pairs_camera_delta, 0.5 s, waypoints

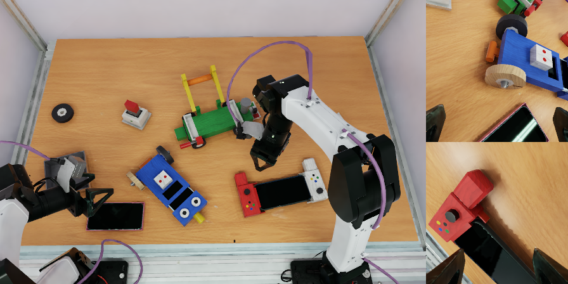R 137 51 825, -14 66 74, 51 -59 63, 55. L -290 109 781, 66 -21 72, 74 34 -58, 88. Camera 863, 1 -40 -92

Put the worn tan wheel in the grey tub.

R: position x=-65 y=-5 z=-8 rotation rx=+4.8 ry=-19.5 rz=-7.8 grip=+1 | L: position x=+0 y=+0 z=+0 rotation rx=+0.1 ry=+0.1 rz=+0.1 grip=-1
